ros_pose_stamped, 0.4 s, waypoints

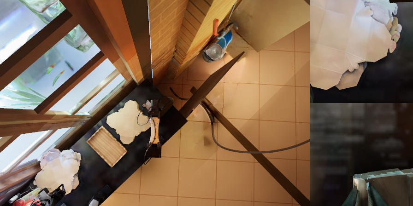R 230 -521 79, 17 -8 -98, 6 -99 9, 9. L 273 352 293, 44 -2 -90, -2 -100 2, 98. Camera 188 -496 1382, 6 -6 -100, -68 -73 0
right_pose: {position: {x: 0.2303, y: -0.5210, z: 0.0793}, orientation: {x: 0.995, y: 0.033, z: 0.083, w: 0.042}}
right_gripper: {position: 0.0091}
left_pose: {position: {x: 0.2735, y: 0.3525, z: 0.2931}, orientation: {x: 0.974, y: -0.006, z: 0.225, w: 0.009}}
left_gripper: {position: 0.0981}

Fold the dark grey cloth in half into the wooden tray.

right_pose: {position: {x: 0.2459, y: -0.5087, z: 0.2038}, orientation: {x: 0.972, y: 0.163, z: 0.155, w: 0.068}}
right_gripper: {position: 0.0000}
left_pose: {position: {x: 0.2734, y: 0.3524, z: 0.2932}, orientation: {x: 0.974, y: -0.006, z: 0.225, w: 0.010}}
left_gripper: {position: 0.0982}
